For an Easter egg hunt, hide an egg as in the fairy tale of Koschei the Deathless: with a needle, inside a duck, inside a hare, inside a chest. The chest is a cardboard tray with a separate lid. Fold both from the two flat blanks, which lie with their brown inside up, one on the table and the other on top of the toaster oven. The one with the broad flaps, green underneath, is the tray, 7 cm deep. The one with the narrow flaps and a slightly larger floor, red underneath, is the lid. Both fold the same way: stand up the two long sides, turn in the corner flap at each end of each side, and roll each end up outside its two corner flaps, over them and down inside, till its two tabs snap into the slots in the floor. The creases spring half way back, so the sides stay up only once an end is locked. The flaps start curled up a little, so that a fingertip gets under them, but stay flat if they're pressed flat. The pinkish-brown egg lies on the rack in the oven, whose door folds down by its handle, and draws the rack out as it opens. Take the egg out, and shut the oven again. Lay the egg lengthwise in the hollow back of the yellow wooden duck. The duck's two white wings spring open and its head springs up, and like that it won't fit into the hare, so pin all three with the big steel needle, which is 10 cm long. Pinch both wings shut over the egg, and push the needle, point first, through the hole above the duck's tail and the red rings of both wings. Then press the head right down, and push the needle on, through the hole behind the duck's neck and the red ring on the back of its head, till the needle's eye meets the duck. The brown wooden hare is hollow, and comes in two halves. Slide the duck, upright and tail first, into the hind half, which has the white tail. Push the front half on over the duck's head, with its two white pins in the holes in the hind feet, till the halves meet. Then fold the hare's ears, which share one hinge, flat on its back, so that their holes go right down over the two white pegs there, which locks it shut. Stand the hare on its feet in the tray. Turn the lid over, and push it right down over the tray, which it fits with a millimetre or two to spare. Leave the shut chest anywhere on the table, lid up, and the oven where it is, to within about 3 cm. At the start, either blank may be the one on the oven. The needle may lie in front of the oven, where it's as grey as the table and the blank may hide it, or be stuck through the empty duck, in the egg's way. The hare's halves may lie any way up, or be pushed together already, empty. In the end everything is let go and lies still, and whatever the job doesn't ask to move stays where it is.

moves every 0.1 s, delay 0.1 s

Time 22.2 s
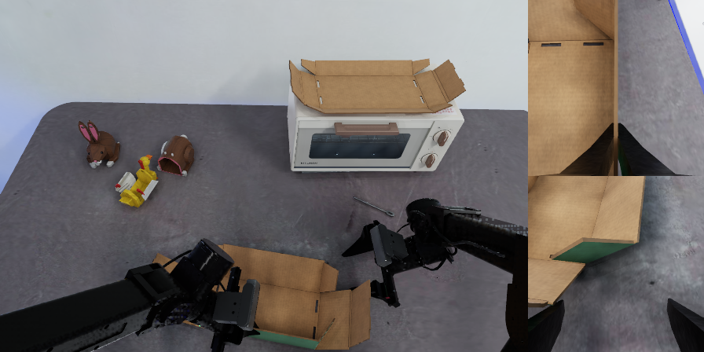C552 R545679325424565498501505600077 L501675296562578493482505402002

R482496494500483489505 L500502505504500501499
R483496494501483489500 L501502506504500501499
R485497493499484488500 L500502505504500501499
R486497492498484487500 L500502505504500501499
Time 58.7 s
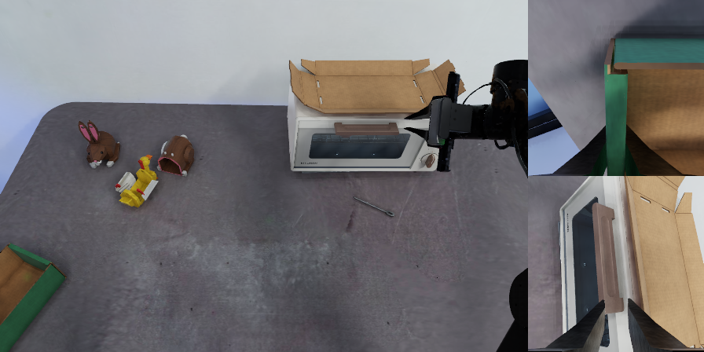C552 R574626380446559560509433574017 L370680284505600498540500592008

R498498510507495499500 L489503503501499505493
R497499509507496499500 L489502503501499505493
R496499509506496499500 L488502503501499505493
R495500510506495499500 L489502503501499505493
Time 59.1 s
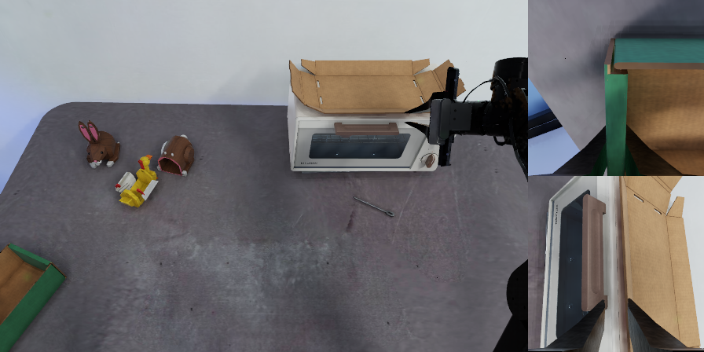C552 R575626383445556562503427568017 L370680284505600498540500592008

R495500509506495500500 L489502503501499505493
R496499506504496500500 L489503503501499505493
R496498503503497501500 L488502503501499505493
R496500501501498502500 L489502503501499505493
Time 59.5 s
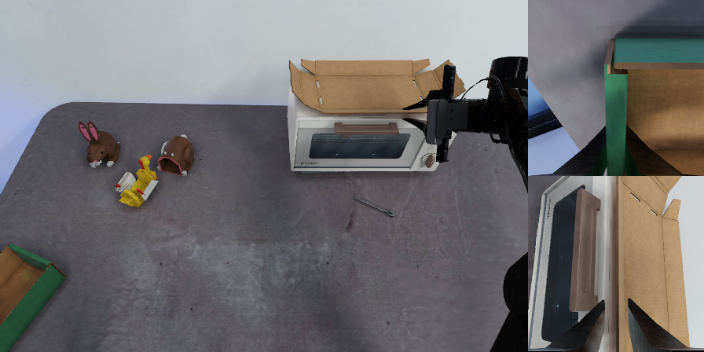C552 R575626386445554563499424565017 L370680284505600498540500592008

R496500501 L489502503501499505493
R496499501 L489503503501499505493
R496499501 L488502503501499505493
R497499501 L489502503501499505493
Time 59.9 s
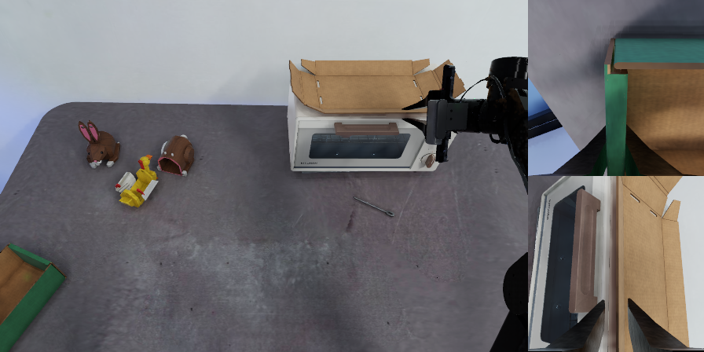C552 R574626386444554563499424565017 L370680284505600498540500592008

L489502503501499505493
L489503503501499505493
L489502503501499505493
L489502503501499505493
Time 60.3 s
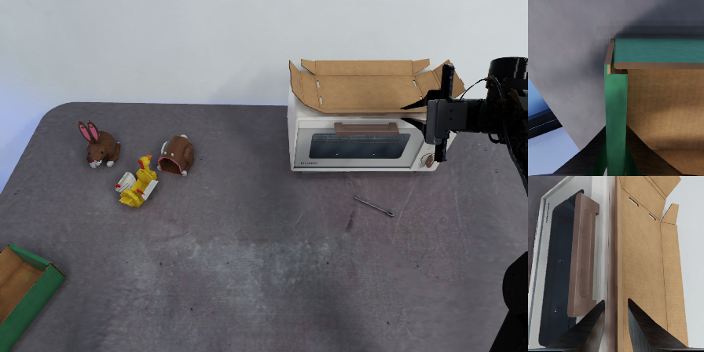C552 R574626386443553563500423564017 L370680284505600498540500592008

L489503503501499505493
L489503503501499505493
L489502503501499505493
R495505506 L489502503501499505524
R490509513 L489503503501499505524
R487513516 L490501502501499504517
R488513516 L493498501
R489512516 L496498500
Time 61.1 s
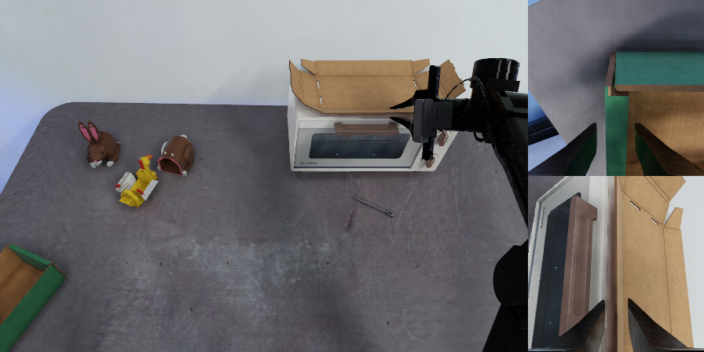C552 R569629390442553562500424564017 L368681284502600499539500592030

R489512517 L497498500
R495507511500501499483 L499486500
R500503504500501499483 L499477500
R503500501500502499495 L501474500
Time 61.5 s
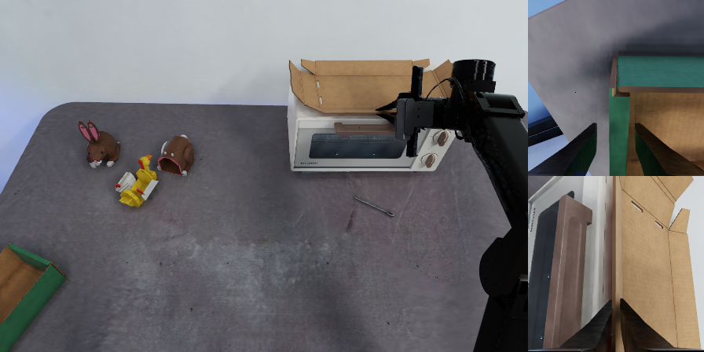C552 R565632395442552562499423564004 L366678285500600499539500592030

R503505499 L503485498
R503504499 L503489498
R503504499 L502488499
R503504500 L501487499
